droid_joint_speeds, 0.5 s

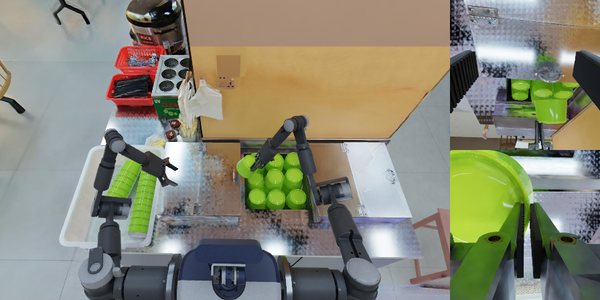R joints -29 85 70 -67 50 119 122, 545 -117 231, -9 38 -92, -100 -4 8, 5. L joints 22 70 -63 -83 104 -114 35, 463 248 289, 4 -50 -86, 99 10 -1, 74. Camera -91 -2 1390, 54 2 -84, 1 -100 -1

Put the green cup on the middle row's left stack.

[0.13, 0.15, -0.42, 0.43, -0.44, -0.13, -0.08, 1.00, -0.02, -0.08, -0.05, 0.06, 0.02, -0.11, 0.14, 0.00]
